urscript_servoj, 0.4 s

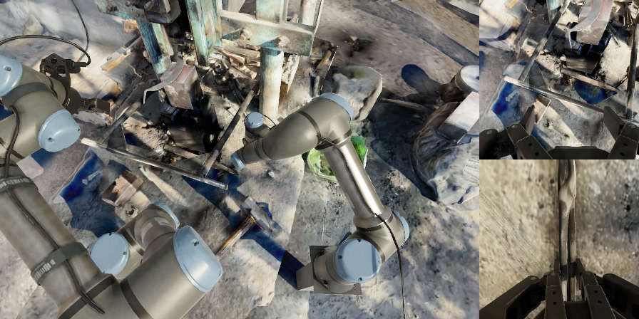R joints -52 -146 -96 -27 90 91, 582 -64 15, 1 1 -100, -81 -59 -2, 21. L joints -45 -54 -112 -85 70 41, 372 421 622, 45 -2 -89, 0 -100 2, 88. Camera -128 -26 1249, 48 1 -88, 2 -100 0
servoj([-0.9042, -2.5426, -1.6798, -0.4725, 1.5727, 1.5960]) # right
rq_move(193) # right
servoj([-0.7828, -0.9420, -1.9479, -1.4870, 1.2287, 0.7203]) # left
rq_move(0) # left

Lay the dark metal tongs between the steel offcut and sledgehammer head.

servoj([-0.9102, -2.5282, -1.6863, -0.4799, 1.5747, 1.4241]) # right
rq_move(255) # right
